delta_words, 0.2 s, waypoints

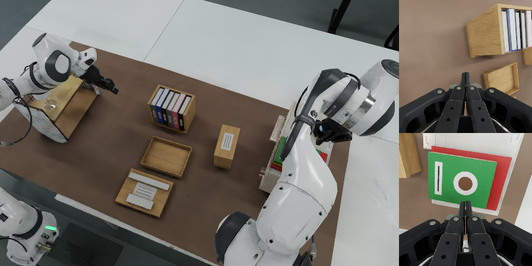R 386 822 446, -14 99 2, 94 14 -30, 3. L -364 988 781, 54 84 1, 75 -48 -46, 1. Camera 1189, 0 87 50, 100 0 0

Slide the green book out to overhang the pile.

R right 20 down 17 near 12 cw 2 tipleft 2 open 1 L right 0 open 1
